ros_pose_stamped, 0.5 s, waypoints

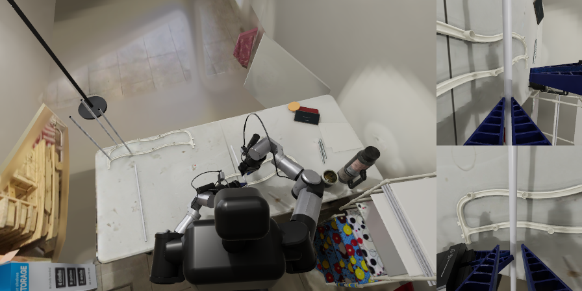R 420 -119 138, -1 26 -97, 25 -93 -25, 33. L 376 -116 103, 44 -77 -45, 12 -45 88, 11. Camera -90 33 1447, 47 -1 -88, -6 -100 -2
right_pose: {position: {x: 0.4204, y: -0.1190, z: 0.1379}, orientation: {x: -0.983, y: -0.127, z: -0.012, w: 0.128}}
right_gripper: {position: 0.0329}
left_pose: {position: {x: 0.3761, y: -0.1155, z: 0.1028}, orientation: {x: 0.836, y: 0.168, z: 0.165, w: 0.496}}
left_gripper: {position: 0.0107}

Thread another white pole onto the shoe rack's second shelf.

right_pose: {position: {x: 0.4212, y: -0.1100, z: 0.0994}, orientation: {x: -0.984, y: -0.127, z: -0.010, w: 0.127}}
right_gripper: {position: 0.0215}
left_pose: {position: {x: 0.3756, y: -0.1153, z: 0.1022}, orientation: {x: 0.837, y: 0.171, z: 0.166, w: 0.492}}
left_gripper: {position: 0.0055}
